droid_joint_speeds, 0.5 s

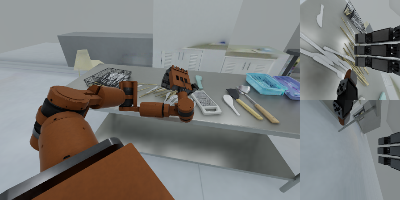R joints 109 -80 -140 -45 -98 95 148, 501 -438 -226, 58 12 -80, -14 99 5, 114, tips -129 -30 147, -227 -163 110, -204 -195 108, -177 -221 95. L joints -144 -62 -28 91 52 -101 126, 643 538 68, -7 32 -94, -19 93 33, 26, tips -133 67 122, -124 96 122, -99 121 121, -74 145 110. Torso joints 385. Base. Head 53 35. Camera 57 44 513, 50 65 -57, 80 -60 0

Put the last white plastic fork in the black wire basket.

[0.00, 0.00, 0.00, 0.00, 0.00, 0.00, 0.00, 0.00, 0.000, 0.000, 0.000, 0.000, 0.000, 0.000, 0.000, 0.000, 0.000, 0.000, 0.000, 0.000, 0.10, 0.04, 0.07, 0.32, 0.20, -0.30, 0.24, 0.79, 0.000, 0.000, 0.000, 0.000, 0.000, 0.000, 0.000, 0.000, 0.000, 0.000, 0.000, 0.000, 0.000, 0.000, 0.000, -0.002, 0.00, 0.00]
